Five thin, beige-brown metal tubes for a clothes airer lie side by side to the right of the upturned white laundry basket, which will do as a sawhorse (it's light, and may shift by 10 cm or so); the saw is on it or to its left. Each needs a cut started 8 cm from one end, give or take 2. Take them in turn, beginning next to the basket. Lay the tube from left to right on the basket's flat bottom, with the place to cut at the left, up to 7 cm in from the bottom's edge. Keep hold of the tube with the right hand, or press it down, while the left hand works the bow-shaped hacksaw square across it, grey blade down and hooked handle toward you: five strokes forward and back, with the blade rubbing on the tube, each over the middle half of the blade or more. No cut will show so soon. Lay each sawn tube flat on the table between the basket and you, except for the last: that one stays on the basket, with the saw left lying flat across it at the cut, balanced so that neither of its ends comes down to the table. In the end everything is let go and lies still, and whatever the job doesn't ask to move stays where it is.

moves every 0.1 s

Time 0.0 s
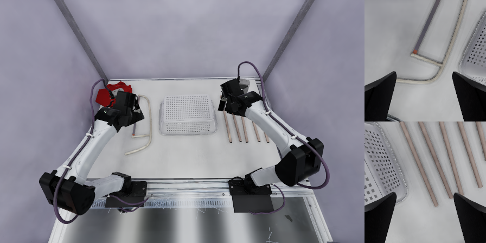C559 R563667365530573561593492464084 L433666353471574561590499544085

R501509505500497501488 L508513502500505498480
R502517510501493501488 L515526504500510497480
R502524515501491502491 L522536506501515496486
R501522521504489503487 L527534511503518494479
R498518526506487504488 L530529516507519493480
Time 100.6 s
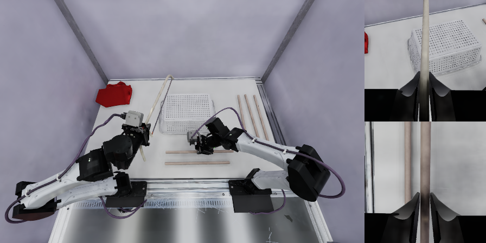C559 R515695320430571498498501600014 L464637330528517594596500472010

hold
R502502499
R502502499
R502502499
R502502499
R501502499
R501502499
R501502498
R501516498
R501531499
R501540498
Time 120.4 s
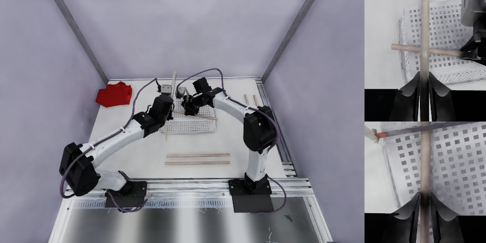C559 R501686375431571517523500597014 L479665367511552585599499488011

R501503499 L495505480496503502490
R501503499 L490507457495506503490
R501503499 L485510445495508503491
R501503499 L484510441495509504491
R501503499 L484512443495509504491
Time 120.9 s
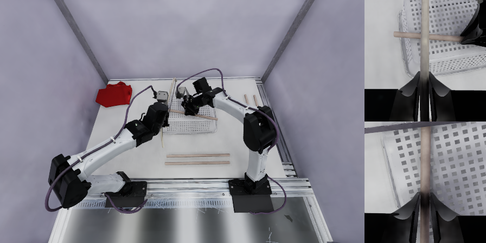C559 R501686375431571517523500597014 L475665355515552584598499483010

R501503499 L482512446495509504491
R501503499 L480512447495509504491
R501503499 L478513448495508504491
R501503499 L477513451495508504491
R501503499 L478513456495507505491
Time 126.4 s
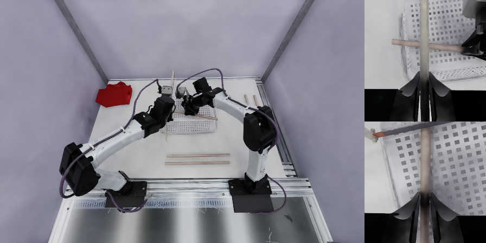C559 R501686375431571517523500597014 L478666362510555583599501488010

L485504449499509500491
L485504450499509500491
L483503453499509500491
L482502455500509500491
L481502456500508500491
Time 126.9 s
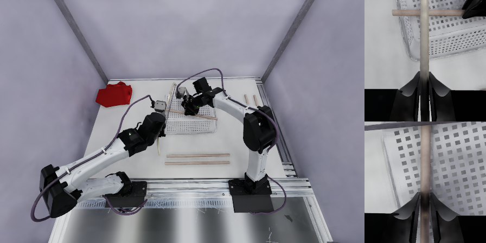C559 R501686375431570516523500597014 L472668344518556581597502478010

L479501456500509500491
L478500457500508499491
L476499458500508499491
L474499459500508500491
L473498461500507500491
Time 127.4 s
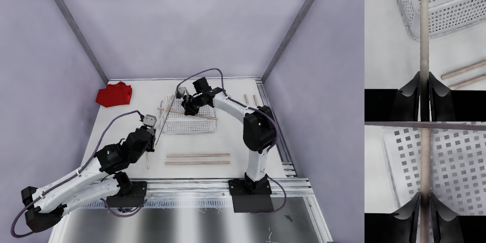C559 R501686375431570516523500597014 L464668329526556579595501468010

L478499471500505500491
L494500496500500500491
L510499519501496500490
L523497534502493500491
L526495542502493499491
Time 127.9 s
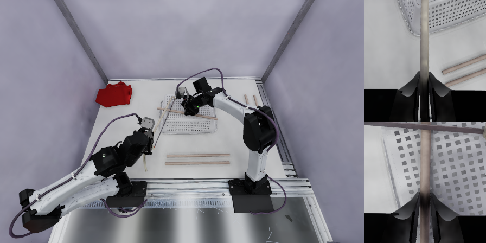C559 R501686375431570516523500597014 L463668327526557578594502467011

L525489544503493497490
L524484546504493495490
L524481547505494495490
L524481548505495495490
L522482548505495495490
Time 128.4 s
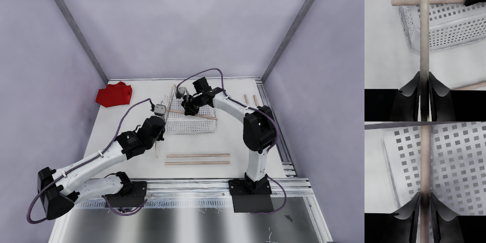C559 R501686375431570516523500597014 L472670343516559579597504477010

L519481549505495495490
L518481550505495495490
L516482551505495496491
L514483552505495496491
L512484552504495497491
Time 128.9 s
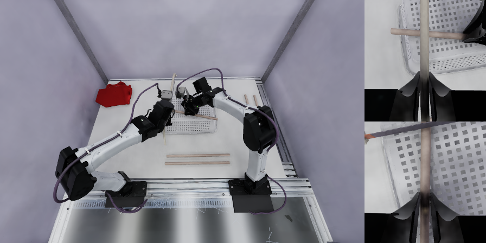C559 R501686375431570516523500597014 L478667360510557581599503486010

L507486541504496497491
L500492511502500498490
L494498483501504499491
L490502464499507500491
L486504453499508500491
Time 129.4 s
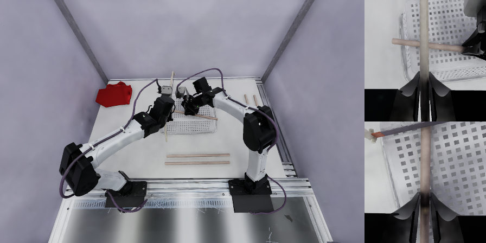C559 R501686375431570517523500597014 L478666362510555583599501488010

L486504449499510500491
L486504451499510500491
L483503453500509500491
L482502454500509500491
L481502455500508500491
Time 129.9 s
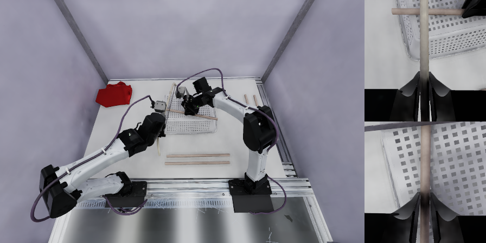C559 R501686375431570517523500597014 L472668344518556581597501478010

L479500457500508500491
L480499462500507500491
L481499468500506499491
L484499474500505499491
L488500481500504499491
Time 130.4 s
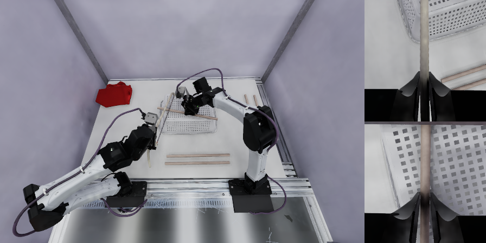C559 R501686375431570517523500597014 L465668331524556579595501470010

L491500485500503499491
L493501487500503499491
L494501489
L494500489500503499491
L494500491
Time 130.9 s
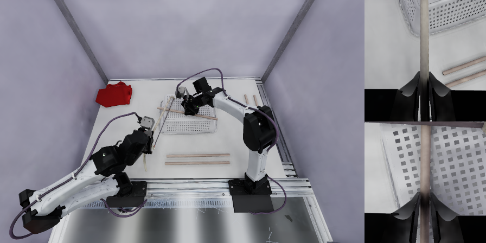C559 R501686375431570517523500597014 L462667326526556578594501467010

L494500491
L495500491
L497500493501502499491
L498501496
L498501499
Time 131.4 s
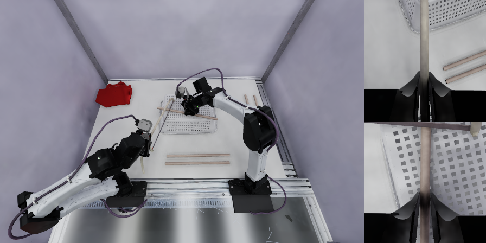C559 R501686375431570516523500597014 L460667323528556578594501465010

hold
hold
L501498501
L501498501
L501498501
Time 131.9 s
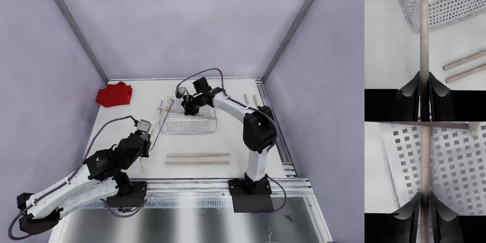C559 R501686375431570516523500597014 L460667323529556578594501465010

L501498501
L502497502
L502497502
L502497502
L502497502
L502497502
L510496514501498499491
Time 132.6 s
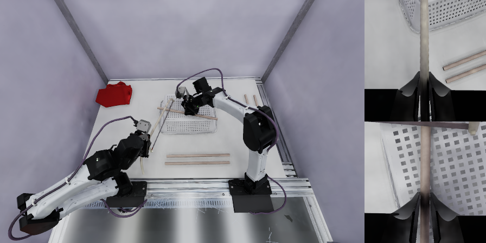C559 R501686375431570516523500597014 L460667323529555578594500465010

L517494526502496499491
L525493536502494499491
L525491542502493499491
L523488543502494499491
L520486544502494498491
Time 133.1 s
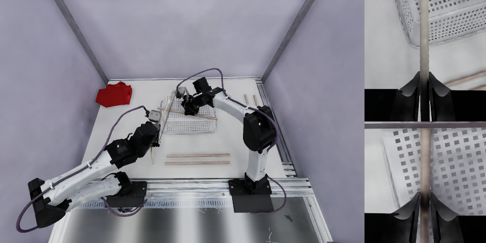C559 R501686375431570516523500597014 L468668335523555580596502472010

L518486544502494498491
L517487544501494498491
L517486544501495498491
L516487545501495498491
L513488546501495498491
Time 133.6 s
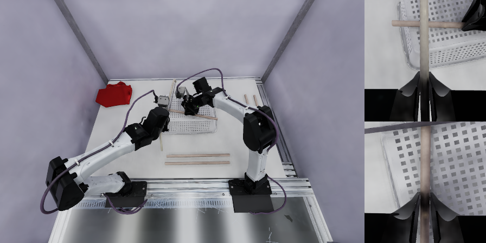C559 R501686375431570516523500597014 L475667352514555582598502481010

L512489545500495498491
L509490543500495499491
L508491541499496499491
L501497512498500500491
L494502484497504500491
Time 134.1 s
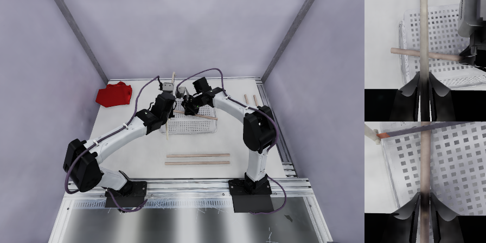C559 R501686375431571516523500597014 L480665368509552585599501489010

L489507461496507501491
L485509449495508501491
L485509444495509502491
L486510445495510502491
L483511446495509502491
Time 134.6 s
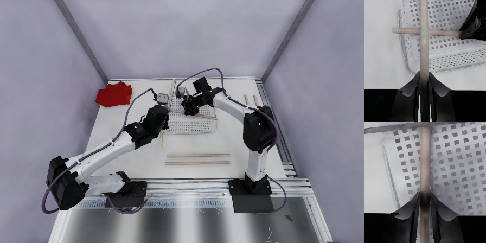C559 R501686375431570516523500597014 L475666353516552584598500481010

L480511448495509503491
L478511449495508503491
L476510450495508503491
L474510450495508503491
L472509452495508504491
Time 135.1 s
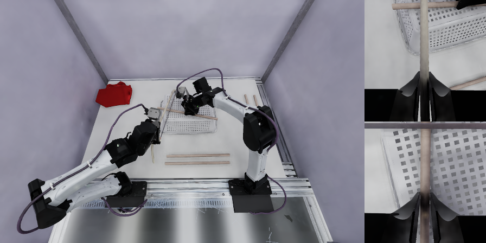C559 R501686375431570516523500597014 L468666336525551582596499471010

L470509453495507504491
L469508454494507504491
L474509465494505504491
L489509490495500504491
L505509513496495504491
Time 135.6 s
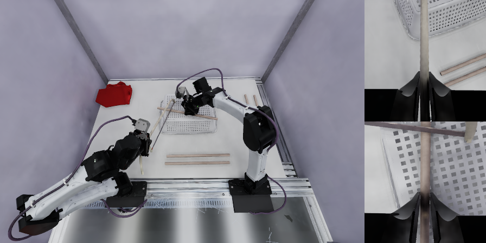C559 R501686375431570516523500597014 L461664325532550580593499464010

L518507528497494503491
L520504536497493503491
L519498539498493501491
L519493539498493499491
L519491540499494499491
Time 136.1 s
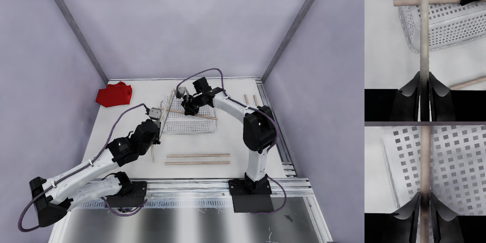C559 R501686375431570516523500597014 L470667339521554582597502474010

L519491541499495498491
L516492540499495498491
L514491542500495498491
L514491543500495499491
L513491544499495499491
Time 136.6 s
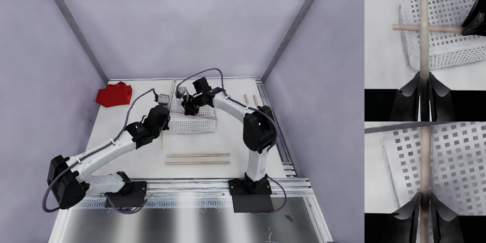C559 R501686375431570516523500597014 L476667356513554583599502483010

L511491545499495499491
L508492545499495499491
L504494533499497499491
L499499504498501500491
L493504476496505501491
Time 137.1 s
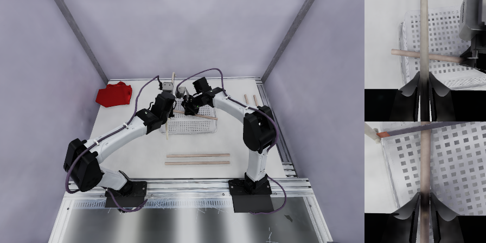C559 R501686375431570516523500597014 L480665369509552585599500490010

L490507458495507501491
L485509447495509502491
L485510443494510502491
L485511445494510502491
L482511446495509503491
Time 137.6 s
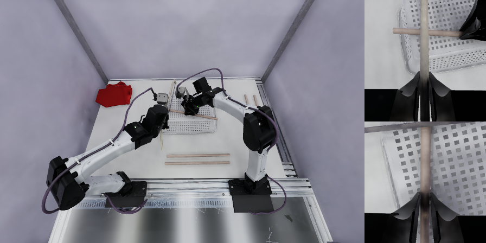C559 R501686375431570516523500597014 L475665353516552584598500481010

L480512447495509503491
L478512447495508503491
L475511449495508503491
L474510451495508503491
L472510452495507504491
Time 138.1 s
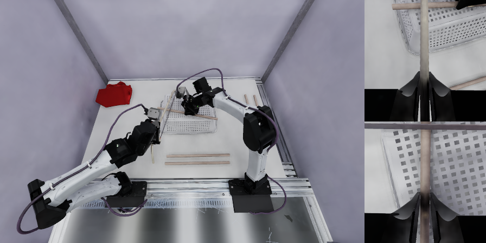C559 R501686375431570516523500597014 L468666336525551582596499471010

L472509456494507504491
L473508459494506504491
L479509472494503504491
L486511482494501504491
L494510494503499501491
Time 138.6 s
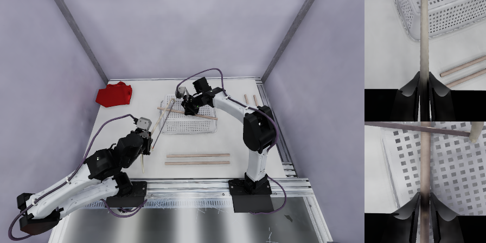C559 R501686375431570516523500597014 L462664325531551580594499465010

L499506502511498498491
L499499502518498496491
L498489503521498494491
L498460505522497492491
L498435507522496491491
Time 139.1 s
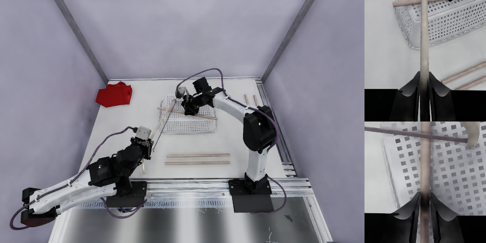C559 R501686375431570516523500597014 L462665324535534587593502462010

L497441508516495492490
L496455507511496494490
L496468506507496494491
L496478504505497496491
L497480503504498496491
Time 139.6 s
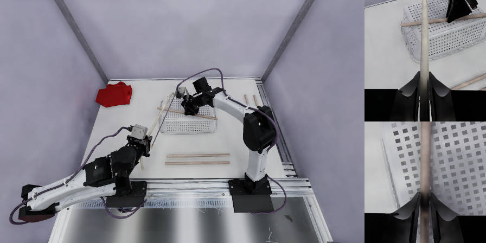C559 R501686375431570516523500597014 L462656325534525591593503465010

L498481503503498496491
L499481502503499496491
L499485502502499496491
L499492501
hold
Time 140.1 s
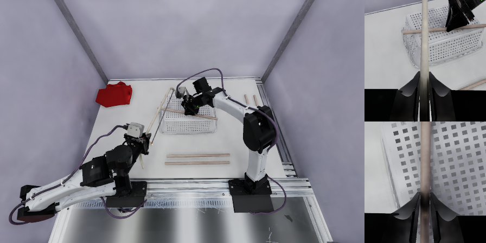C559 R501686375431570516523500597014 L462651326533521592594500466010

L500503500
L500503500
L500503500
L500503499
L501503499
L501503499
L501503499
L501503499
L501503499
R500478498 L501488504500499500491
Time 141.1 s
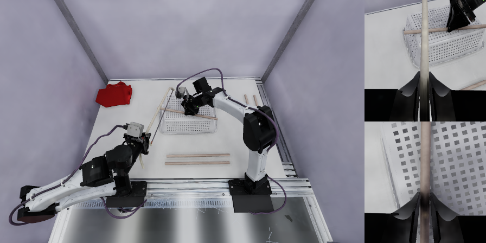C559 R501686375431571516523500597014 L462651326533521592594500467010

R501456497500499500490 L501473509501497500491
R506444482501497501490 L501459514503495500491
R508434471504494503490 L501451517504495499491
R508441465508493506490 L500465512503497499491
R508444461511492508490 L500481506
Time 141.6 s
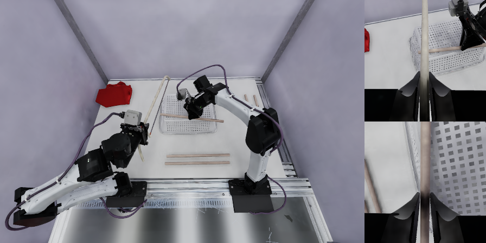C559 R507681363438578504520511597014 L462638331527518595596500473010

R506453462513492510490 L501494501
R503461466513492511490 L502499499
R501466470514493513490 L502499499
R499468471514493513490 L502499499
R497472474514493514490 L502499499
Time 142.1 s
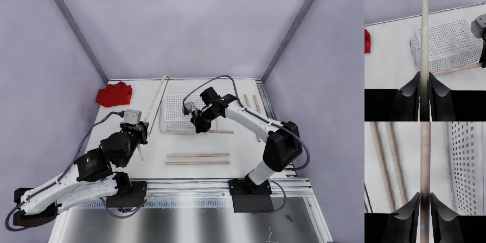C559 R515682342440580497513514598014 L462637331527518595596500473010

R494474478516492516490
R493480481515493516490
R490490488515493516490
R485495497516493516490
R481497505516493517490
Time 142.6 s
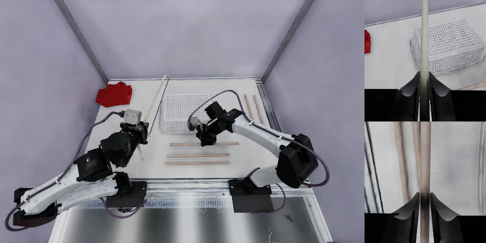C559 R521690327441580491506516599014 L462637331527518595596501472010

R479492511516494517490
R476487518517495518490
R474483522517496518490
R474482523517497518490
R474481523516497517490
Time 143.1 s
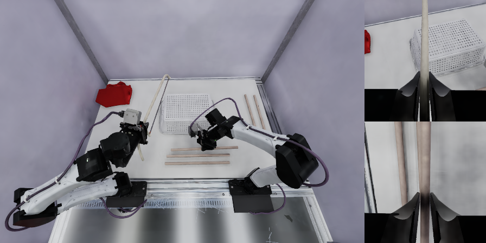C559 R522697325440580490503514599014 L462637331527518595596501472010

R475481522515497516490
R475480522514497516490
R476481522514497515490
R476483521513498515490
R477483521512498514490
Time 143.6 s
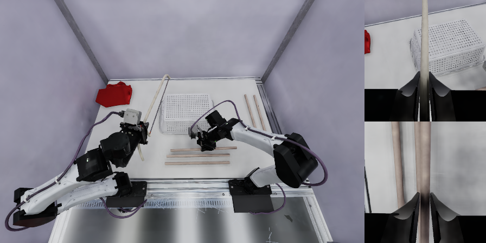C559 R521700326439579491501512599014 L462637331527518594596501472010

R477481521512498514490
R477477521512498514490
R477476521513498514490
R477475520512498514490
R478475520512498514490
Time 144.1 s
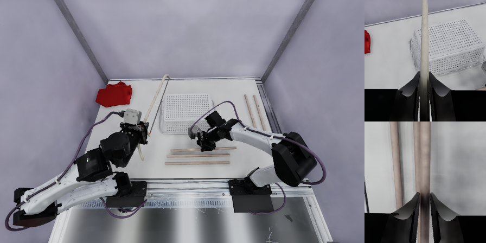C559 R521701326439579491501512599014 L462637331527518594596501472010

R478475520512499514490
R479476520512499513490
R482478518511499511490
R486481516509500509490
R490487512507500507490
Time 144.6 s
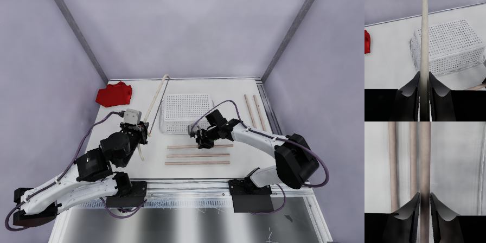C559 R517697329432573495499505600014 L462637331527518594596501472010

R493492510505500504490
R496495507503501502490
R499498504
R500499502
hold
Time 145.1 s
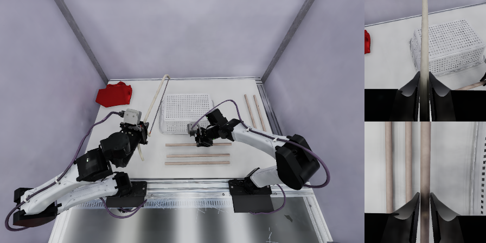C559 R516695330430571498498502600014 L462637331527518594596501472010

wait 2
R501514501
R501529501
R501538501
R504547497498500497490
R504542497497500497490
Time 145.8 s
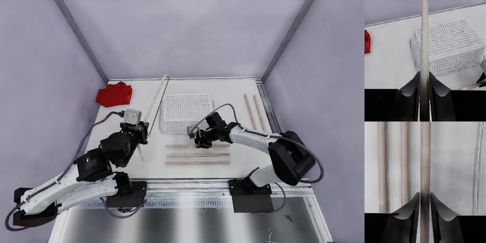C559 R515703331429571498498501600014 L462637331527518594596501472010

R503534499
R502528499
R503526498
R504525496
R505525495
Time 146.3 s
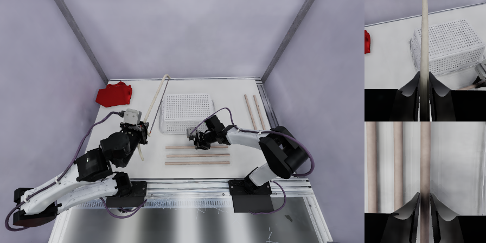C559 R514709332428570499498500600014 L462637331527518594596501472010

R505524494498500498490
R506524494498501497490
R506521493498501497522
R506518494497500497522
R507517493497500497520
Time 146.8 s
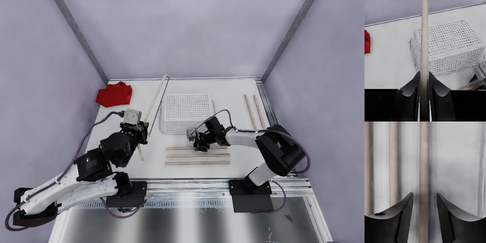C559 R513711333427569500498497600034 L462637331527518594596501472010

R509518491496500496500
R509517490495500496500
R509518489495500495500
R509516490495500496500
R507489492497500497500
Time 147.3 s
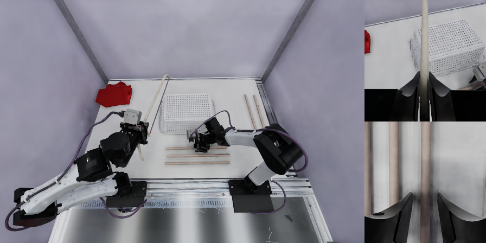C559 R514712332428569499498499600035 L462637331527518594596501472010

R507466494497501497500
R511445495497508496500
R511426503499516498500
R527432512500523498500
R545449516497528497500
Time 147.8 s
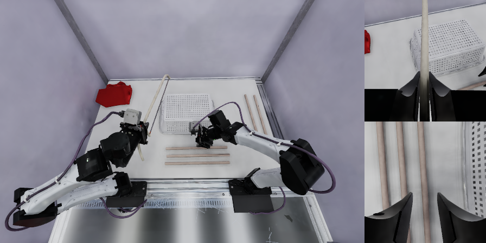C559 R517692333427568509509497600035 L462637331527518594596501472010

R555475517494528495500
R557490518494527495500
R550495516496523496500
R548497515497521497500
R548499514498520498500
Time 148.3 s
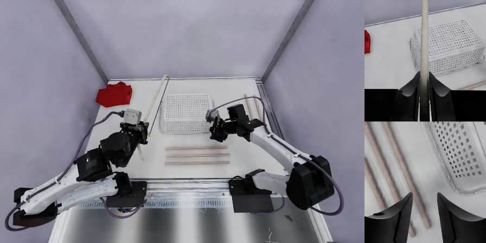C559 R536687342434569528540500592035 L462637331527518594596501472010

R548501513498520498500
R547503513497519498500
R545502514498519498500
R545502514498518498500
R543503516499518499500
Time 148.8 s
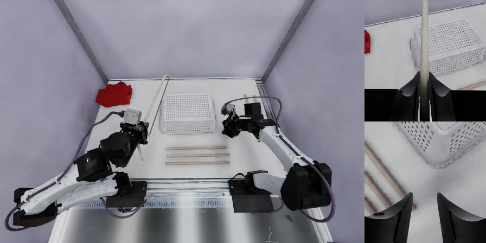C559 R554687349444570544562501578035 L462637331527518594596501472010

R543505519499518499500
R542506521498518499500
R540506525499518499500
R540504530501519499500
R541500534503520498500
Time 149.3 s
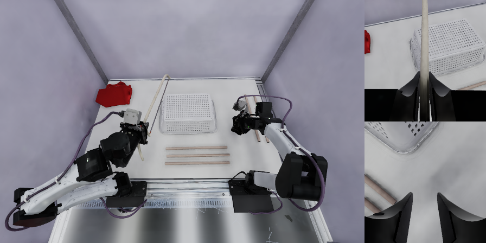C559 R569693355454573551578505563035 L462637331527518594596501472010

R542497538504521498500
R543495541504521497500
R544494542505521497500
R545494542505522497495
R546495541505522497495
